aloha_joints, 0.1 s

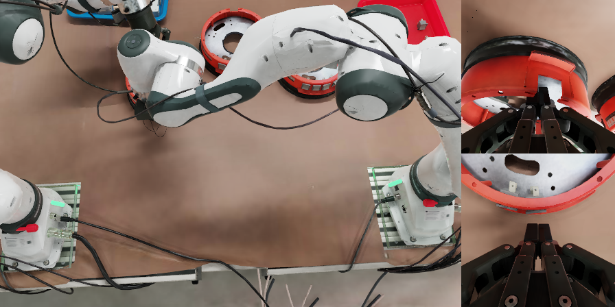R joints 64 48 9 -78 -8 124 75, 238 172 63, 0 0 -100, 1 -100 0, 0. L joints -34 33 7 -107 -33 117 -37, 435 181 48, -44 -23 -87, 49 -87 -2, 0. Camera -249 8 1085, 34 -2 -94, -7 -100 0
[-0.596, 0.569, 0.125, -1.868, -0.580, 2.038, -0.643, 0.00, 1.124, 0.831, 0.151, -1.357, -0.146, 2.165, 1.312, 0.00]

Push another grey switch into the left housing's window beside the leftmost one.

[-0.593, 0.600, 0.114, -1.905, -0.610, 2.109, -0.601, 0.00, 1.117, 0.852, 0.147, -1.323, -0.142, 2.151, 1.295, 0.00]
